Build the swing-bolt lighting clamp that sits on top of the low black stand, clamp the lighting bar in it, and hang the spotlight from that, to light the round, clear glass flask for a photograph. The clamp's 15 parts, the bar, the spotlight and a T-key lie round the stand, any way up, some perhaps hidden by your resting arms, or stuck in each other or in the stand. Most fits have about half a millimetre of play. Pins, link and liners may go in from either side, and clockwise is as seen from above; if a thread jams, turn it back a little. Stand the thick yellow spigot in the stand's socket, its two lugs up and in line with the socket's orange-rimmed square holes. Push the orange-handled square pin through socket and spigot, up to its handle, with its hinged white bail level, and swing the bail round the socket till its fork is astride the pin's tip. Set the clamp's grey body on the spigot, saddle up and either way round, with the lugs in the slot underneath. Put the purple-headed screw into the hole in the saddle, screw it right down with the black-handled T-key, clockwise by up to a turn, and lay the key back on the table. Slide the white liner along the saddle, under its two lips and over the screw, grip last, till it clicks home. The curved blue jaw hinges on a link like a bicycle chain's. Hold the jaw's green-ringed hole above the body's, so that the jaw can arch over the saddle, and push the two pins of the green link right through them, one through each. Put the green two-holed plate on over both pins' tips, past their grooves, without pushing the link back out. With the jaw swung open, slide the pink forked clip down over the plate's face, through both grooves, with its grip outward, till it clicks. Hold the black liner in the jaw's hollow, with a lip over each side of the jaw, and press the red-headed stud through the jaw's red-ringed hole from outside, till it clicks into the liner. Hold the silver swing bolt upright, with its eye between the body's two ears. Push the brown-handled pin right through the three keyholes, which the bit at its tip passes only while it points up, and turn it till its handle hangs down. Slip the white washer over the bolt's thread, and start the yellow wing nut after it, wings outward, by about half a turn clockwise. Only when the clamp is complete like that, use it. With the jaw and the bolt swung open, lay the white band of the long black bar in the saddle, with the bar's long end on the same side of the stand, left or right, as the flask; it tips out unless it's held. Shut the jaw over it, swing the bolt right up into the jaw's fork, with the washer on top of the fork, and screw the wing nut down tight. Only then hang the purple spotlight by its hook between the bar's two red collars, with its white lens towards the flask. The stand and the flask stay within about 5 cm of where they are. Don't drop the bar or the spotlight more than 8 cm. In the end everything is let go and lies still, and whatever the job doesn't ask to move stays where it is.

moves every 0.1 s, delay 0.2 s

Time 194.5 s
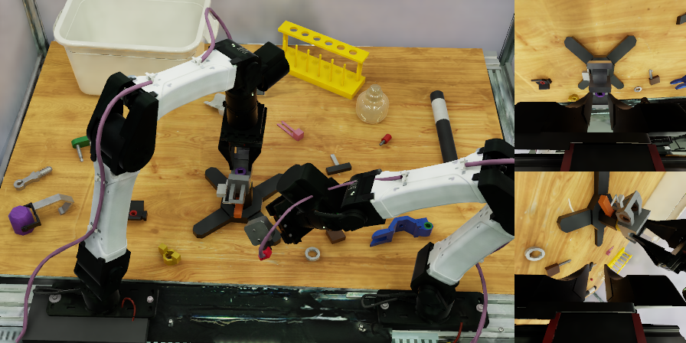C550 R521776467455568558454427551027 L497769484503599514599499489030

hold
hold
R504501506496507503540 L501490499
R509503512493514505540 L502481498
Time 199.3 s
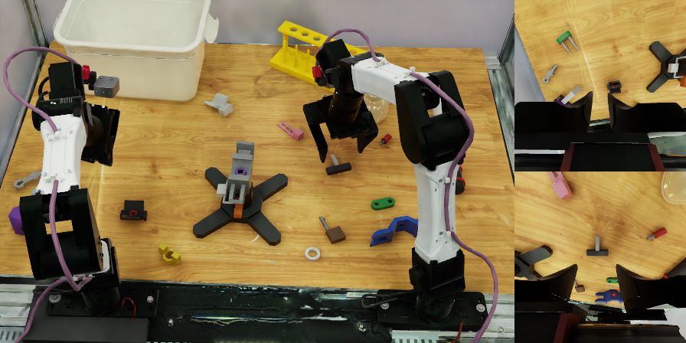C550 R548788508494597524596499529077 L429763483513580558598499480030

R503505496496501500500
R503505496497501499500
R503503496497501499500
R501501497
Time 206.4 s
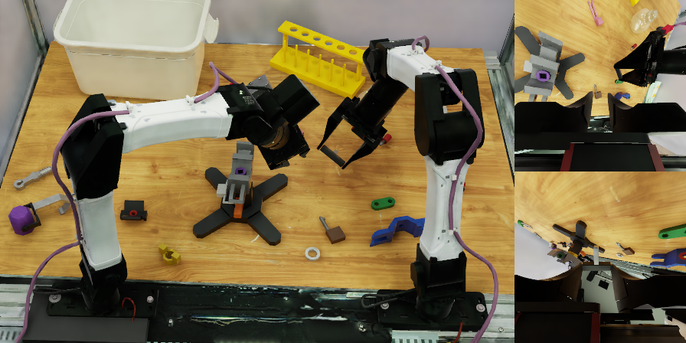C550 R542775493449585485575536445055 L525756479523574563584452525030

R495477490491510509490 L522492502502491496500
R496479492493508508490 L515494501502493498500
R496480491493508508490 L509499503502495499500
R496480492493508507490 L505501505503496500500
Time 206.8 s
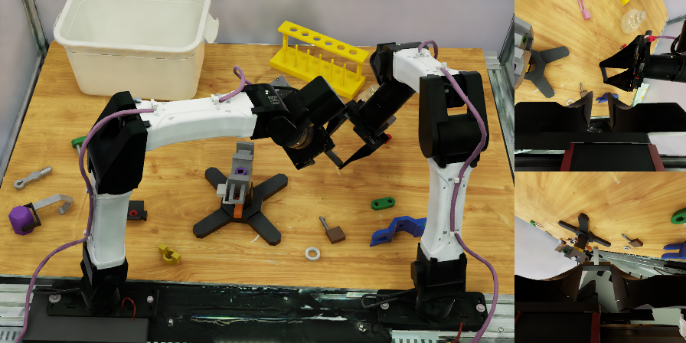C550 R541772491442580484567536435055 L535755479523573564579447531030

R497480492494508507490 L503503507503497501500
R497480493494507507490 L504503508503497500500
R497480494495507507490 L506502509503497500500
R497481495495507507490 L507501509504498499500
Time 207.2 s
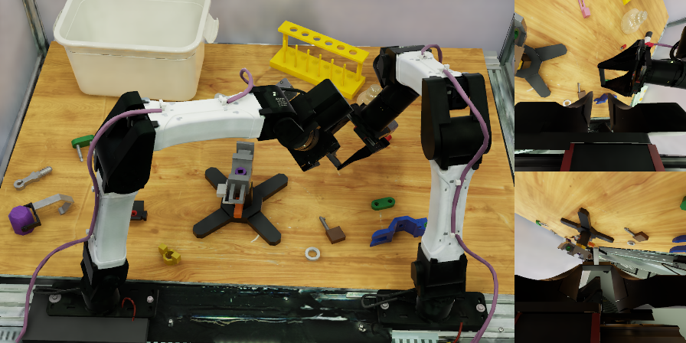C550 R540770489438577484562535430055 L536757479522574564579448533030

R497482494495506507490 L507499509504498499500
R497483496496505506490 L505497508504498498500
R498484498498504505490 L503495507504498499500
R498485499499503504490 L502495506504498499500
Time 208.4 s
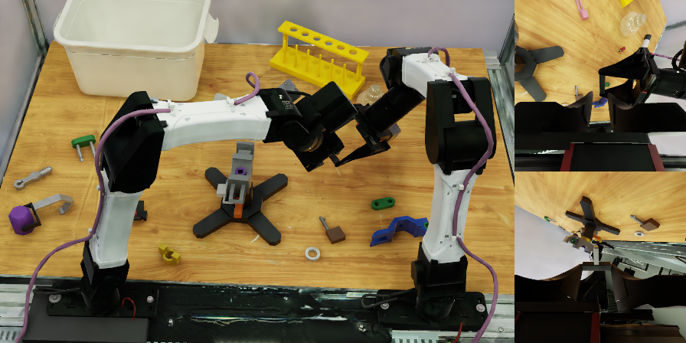C550 R539765487432572484554535424055 L538758482522571567578446532030

hold
R500499502 L499501499
R500499502 L499501498
L499501498
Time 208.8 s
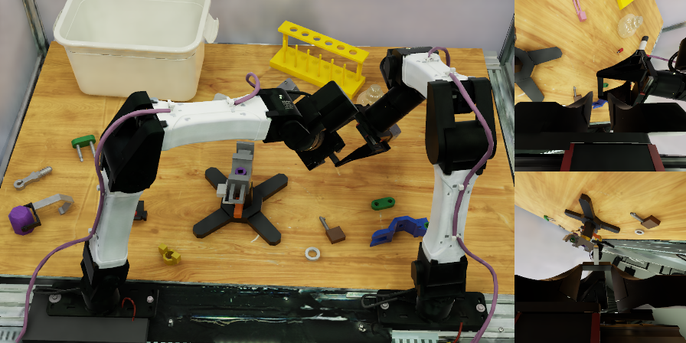C550 R539765487432572484554535423055 L538758482522571567577446532030

L498501499
L498501498
L498501498
L498501499
L499501499
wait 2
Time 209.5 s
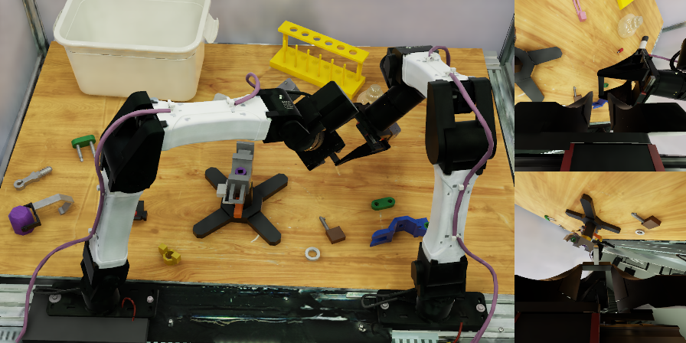C550 R539765488432572484554535424055 L538758482522571567578446532030

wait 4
L502503503
L504506505
L506508507501501500500
L506510508
L505513509
L505516509
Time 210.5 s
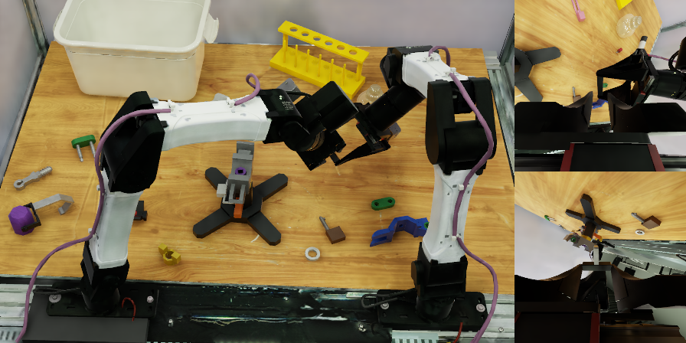C550 R539765488432572484554535424055 L539758482523570568577444531030

L505519509
L505522508499501502500
L504520507498501502500
L503517505498501502500
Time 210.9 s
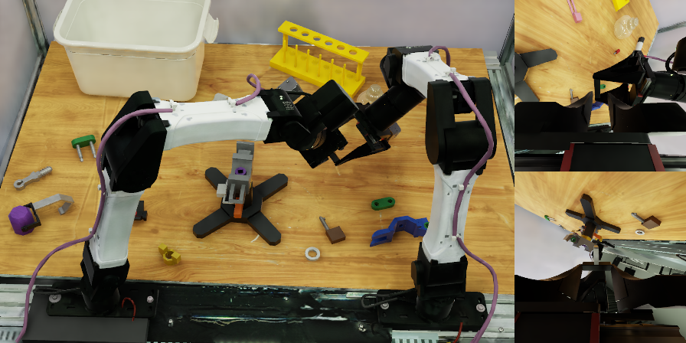C550 R539765488432572484554535424055 L540759484524569568576443531030

L503513504
L503512503499501502500
L503512502499501502500
L503512502498501502500
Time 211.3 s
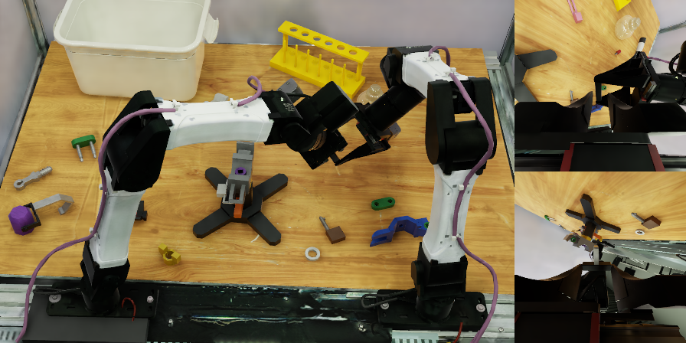C550 R539765488432572484554535424055 L540760485524569568576443531030

L502512502498501502500
L501508501
hold
L501497500
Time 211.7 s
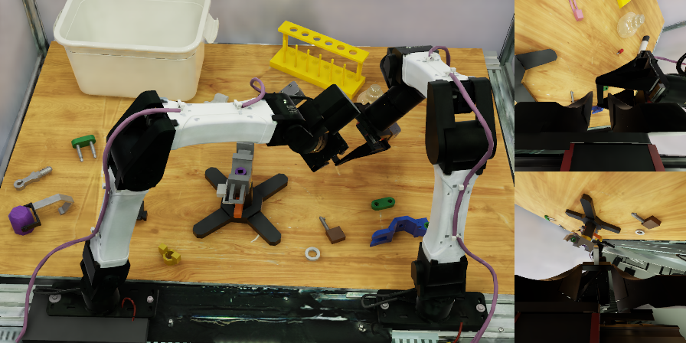C550 R539765488432572484554535424055 L541763485522571567578446531030

L501497500
L500497500
L500497500
L500497500
L500497500
L500497500
L500497500
L500497500
L500497500
L500497500
L500497500
L500497500
L500497500
L500498500
L500498500
L500498500501500500470
L500498500501500500470
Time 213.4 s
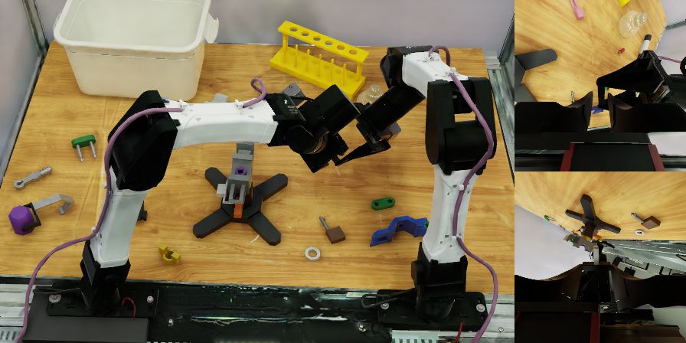C550 R539765488432572484554535424055 L541764485523571567578446531025

L500498500501500500481
L499499500500500500489
L499498500500500500489
L499499500500499500489
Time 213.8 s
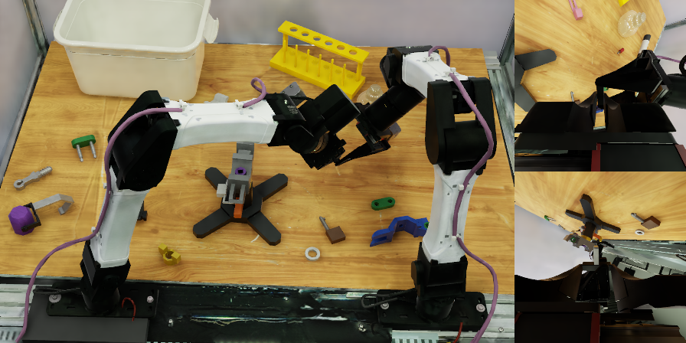C550 R539765488432572484554535424055 L541763485523571567578445531011

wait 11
R500501500500500500514
R500501500500500500512
R501501500500500500512
L502498501
L504497501
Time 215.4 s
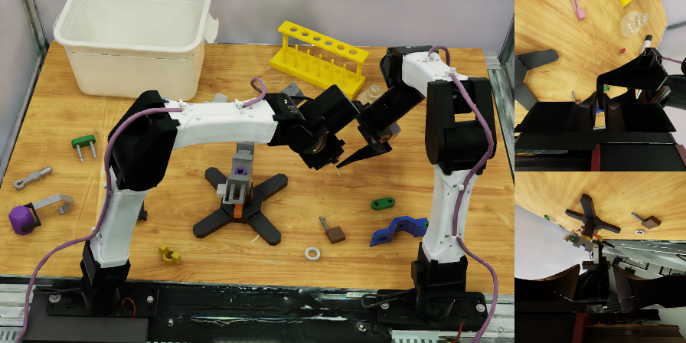C550 R539765487432572484554535424067 L540764485521572567578447532011

L504497501
L504497501
L504497501
L504497501
L503497501
L502498500
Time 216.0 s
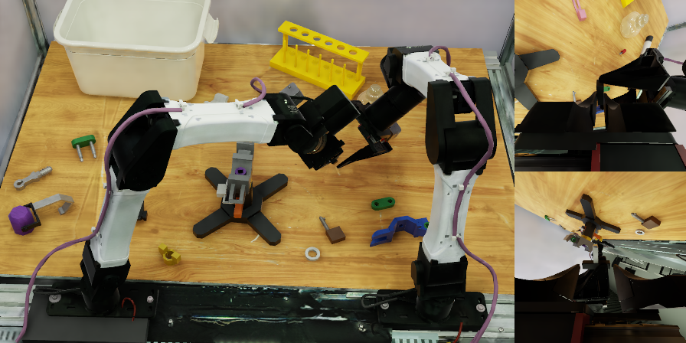C550 R539765488432572485554535424067 L540764485522571567578446532011

hold
hold
hold
hold
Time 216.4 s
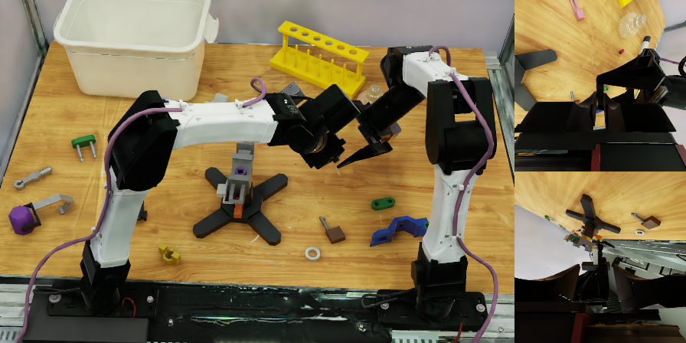C550 R539765488432572485554535424067 L541763485522570567577445532011

R506496502 L487492497496505505490
R513492504 L475484496492508508490
R514490505 L472482495490509509490
R522486505501498498500 L461484494486510512490
R528486503500496497500 L453493491483512516490
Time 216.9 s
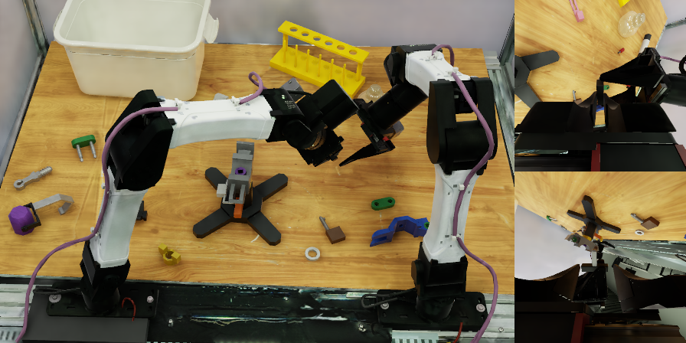C550 R542762490431572487553537424067 L538758485524573565580447530011

R523490501499496497500 L461505488484511516490
R522497495503493493500 L458509484482513517490
R519504488507490490500 L455509482480515518490
R514505488506491491500 L463508484483513515490
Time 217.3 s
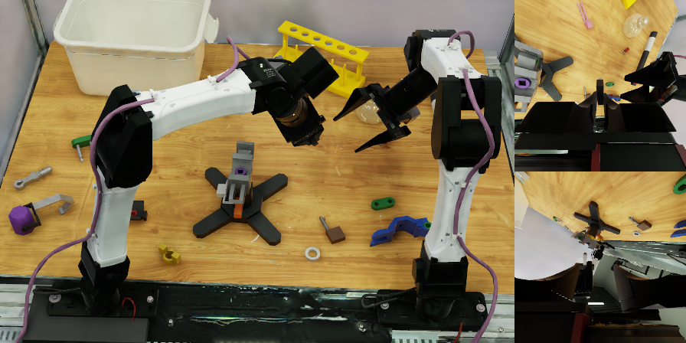C550 R550759493433574490554539426067 L528752486521580556586458529011

R517503489511490489500 L459505485482513515490
R521501488514489488500 L456506482481514516490
R525501487517487485500 L449507480478516518490
R528503489519486484500 L444508481476516519490
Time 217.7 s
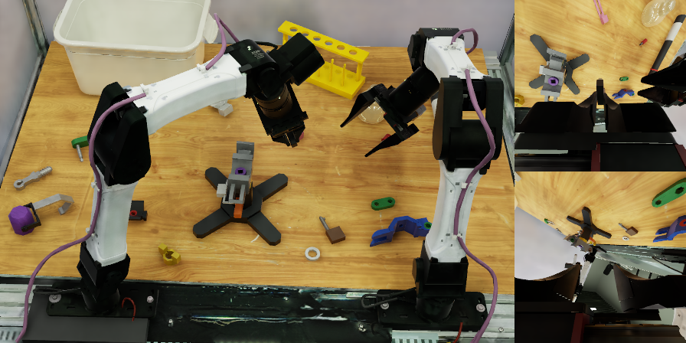C550 R554760491441580490564539434067 L518751484516589544593471523011

R528506490520486484500 L443514480475517520490
R529508492520486483500 L444519478474517521490
R529508493520486483500 L459533479478514517490
R529507496521486483500 L474543482482511513490
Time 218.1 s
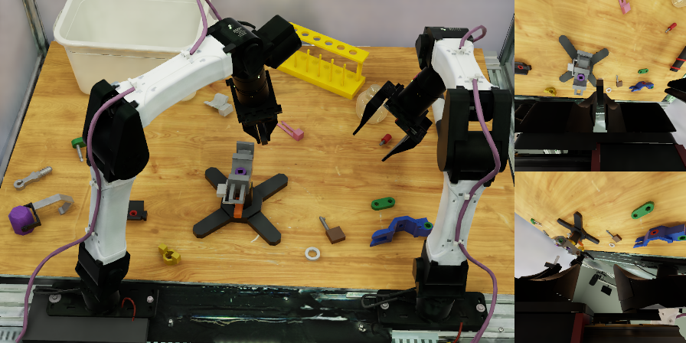C550 R561761487453588498576540449067 L503749483508595529598487515011

R529507497522486483500 L486540485486507509490
R530507498522486483500 L492532487488504506490
R530506499522486482500 L497519492491502503490
R530506501522486482500 L498517493492501503490
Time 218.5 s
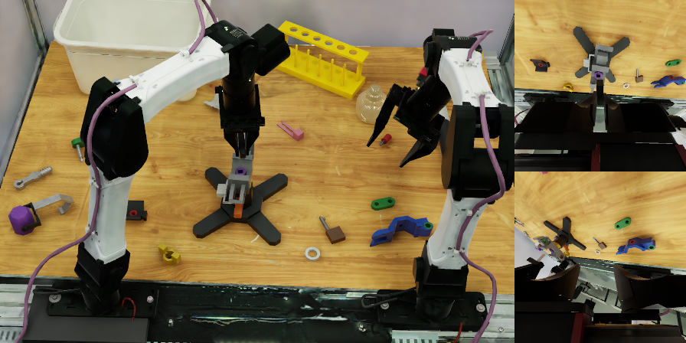C550 R569762483467593512588536468067 L497755481502598520600497508011

R530506502522486482500 L496517492492500503490
R530506502523486482500 L496517492492500503490
R530505503523485482500 L496516493492500504490
R530504504523485482500 L497512495494500503490
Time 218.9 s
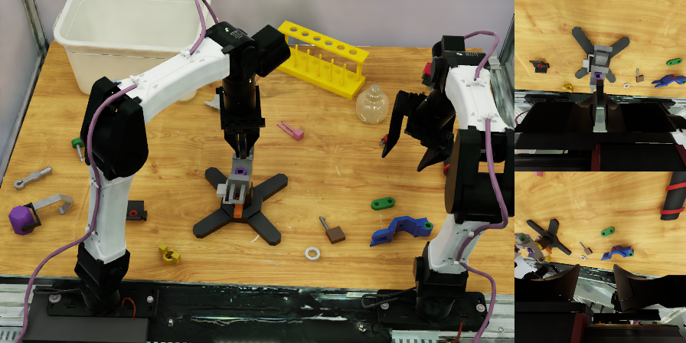C550 R577764481478594526595527485067 L497757480501598518600497507011

R523501508518489486500 L498508497496500502490
R521501509517490487500 L497503497
R519501510515491488500 L497499498
R519503507515491488500 L497498499
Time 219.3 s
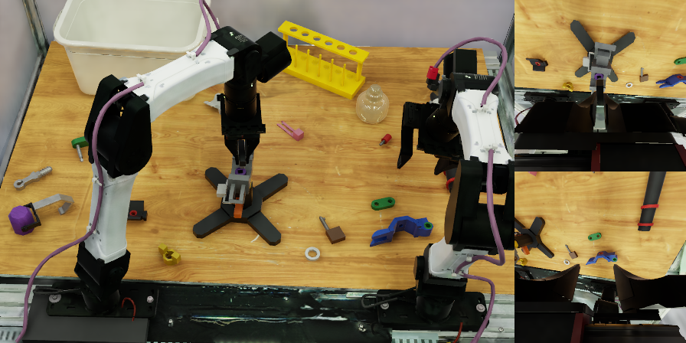C550 R583764480485591539599517499067 L497760480500599514600499507012

R515500508512493490500 L498498499
R513499509512494491500 L499498499
R512499510511494492500
R513501508511494492500
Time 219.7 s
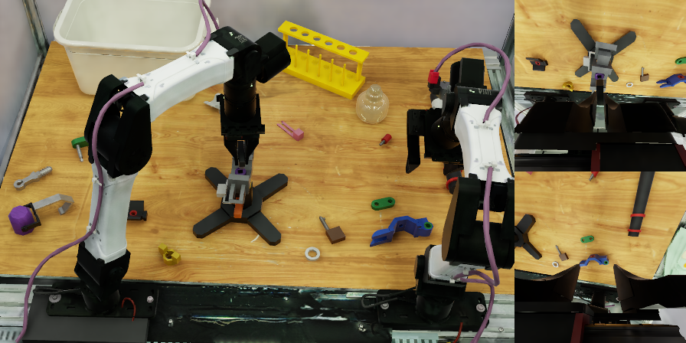C550 R587765479488588546599510507067 L497760479500599513600500507012

R514500507511494492500
R513499507512494492500
R510498508510495494500
R506498509508496495500
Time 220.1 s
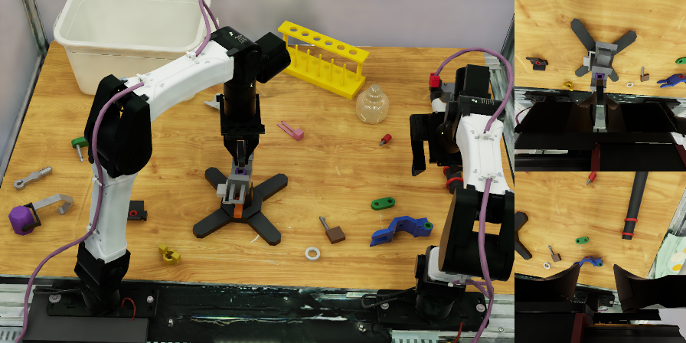C550 R590766478491586551599504510067 L497760479499599513600500507012

R503497511506497497500
R501499510505498498500
R501499509504498499500
R500499509504498499500
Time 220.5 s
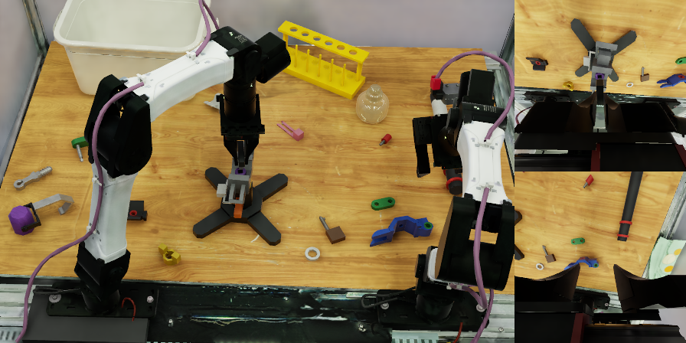C550 R591765478492584553599501513067 L497760479499599513600500507012

R500499508503499499500
R499499506
R499500503
hold
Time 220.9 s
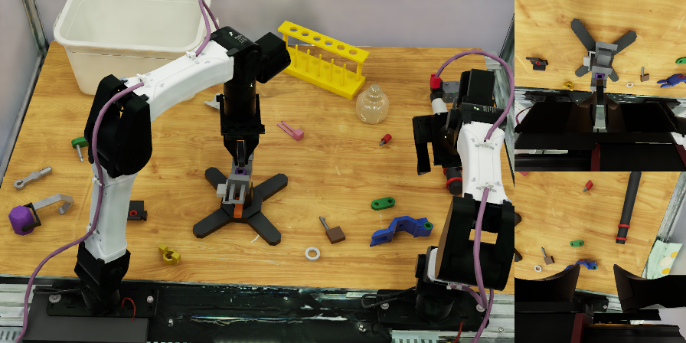C550 R592765481493582556599499513067 L497759479500599513600499507012

hold
R499502499
hold
hold
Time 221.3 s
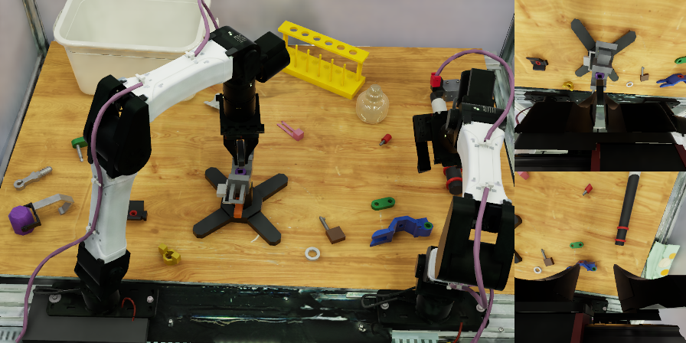C550 R591765481493582556599499514067 L497759479500599514600499507012

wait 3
L500502500
L499503500
L499504500
L499504500
L500502501
L501500502
L503499504
